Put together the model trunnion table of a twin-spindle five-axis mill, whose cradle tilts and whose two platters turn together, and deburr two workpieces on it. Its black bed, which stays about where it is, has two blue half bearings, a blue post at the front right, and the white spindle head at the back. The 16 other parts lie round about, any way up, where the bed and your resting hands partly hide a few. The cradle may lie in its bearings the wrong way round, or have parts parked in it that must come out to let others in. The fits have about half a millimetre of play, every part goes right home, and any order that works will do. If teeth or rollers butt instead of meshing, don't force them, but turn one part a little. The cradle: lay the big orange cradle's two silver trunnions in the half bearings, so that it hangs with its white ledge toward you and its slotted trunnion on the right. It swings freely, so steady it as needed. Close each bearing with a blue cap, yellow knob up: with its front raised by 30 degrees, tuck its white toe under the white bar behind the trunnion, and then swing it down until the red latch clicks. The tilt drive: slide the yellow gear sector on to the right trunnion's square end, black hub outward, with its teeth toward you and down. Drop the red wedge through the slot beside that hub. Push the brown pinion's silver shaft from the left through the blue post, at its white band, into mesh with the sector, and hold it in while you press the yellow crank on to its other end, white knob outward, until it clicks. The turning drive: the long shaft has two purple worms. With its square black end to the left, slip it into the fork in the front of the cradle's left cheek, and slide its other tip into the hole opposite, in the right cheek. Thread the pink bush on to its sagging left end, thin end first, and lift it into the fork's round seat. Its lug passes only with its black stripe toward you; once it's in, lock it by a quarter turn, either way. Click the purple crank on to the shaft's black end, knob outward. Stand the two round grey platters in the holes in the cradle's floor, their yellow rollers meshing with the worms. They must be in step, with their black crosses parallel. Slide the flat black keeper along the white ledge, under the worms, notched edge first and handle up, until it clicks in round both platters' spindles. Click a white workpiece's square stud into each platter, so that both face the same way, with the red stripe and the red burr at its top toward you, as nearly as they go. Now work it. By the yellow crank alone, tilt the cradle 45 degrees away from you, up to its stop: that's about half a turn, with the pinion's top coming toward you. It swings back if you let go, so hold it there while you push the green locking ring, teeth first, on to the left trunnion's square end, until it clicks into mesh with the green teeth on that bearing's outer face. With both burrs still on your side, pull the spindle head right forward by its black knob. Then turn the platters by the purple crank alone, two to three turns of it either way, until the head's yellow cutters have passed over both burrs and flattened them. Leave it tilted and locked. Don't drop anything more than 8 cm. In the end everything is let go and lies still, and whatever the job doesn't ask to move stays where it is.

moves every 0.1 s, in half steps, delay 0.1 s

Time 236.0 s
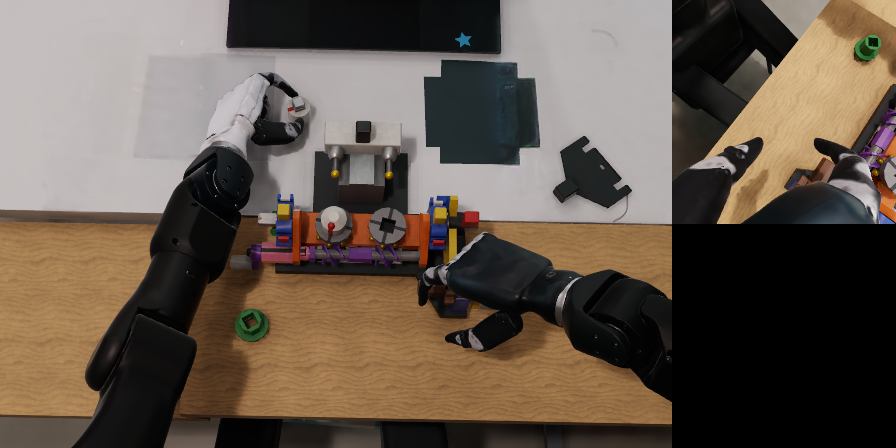C570 R530744311457585470443499582042e610697267 L488771390575563523477492597029e454727296

L502502498500500500488
L500488498
L496474498498502502490
L494464499
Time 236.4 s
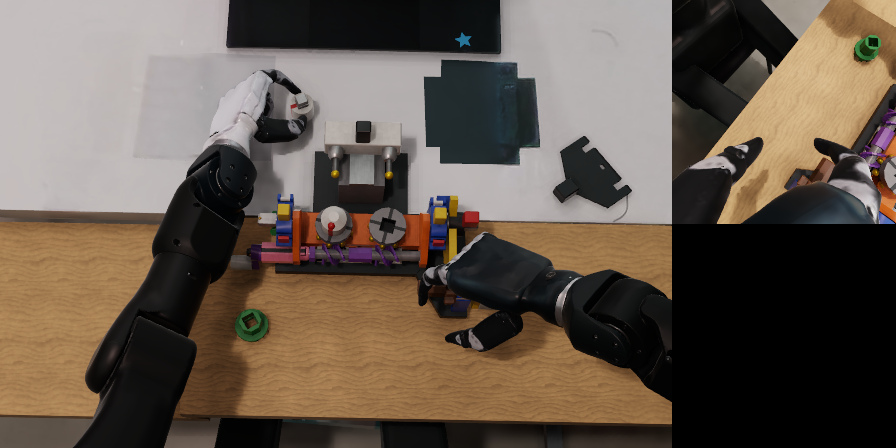C570 R530744311457585470443499582042e610697267 L489768390575562523477492597029e454727295

L488454501
L492468501
L496488500
L494506499
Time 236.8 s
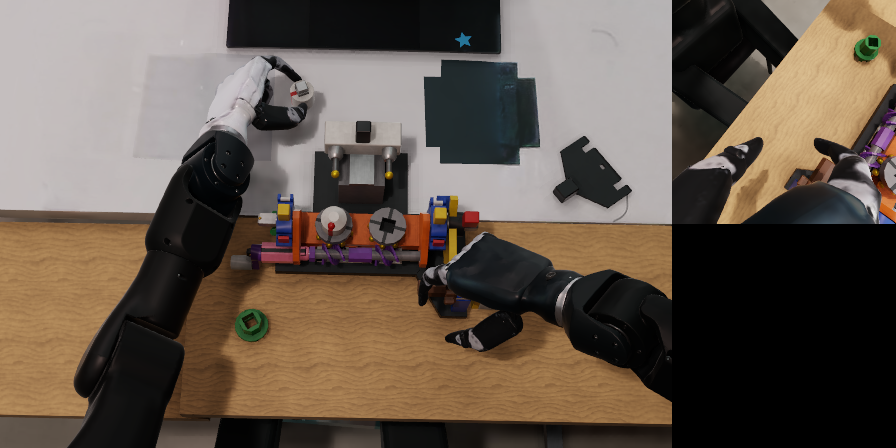C570 R530744311457585470443499582042e610697267 L489761390575562522478492597029e451729295

L494508497
L494506499
L494508497
L496502498
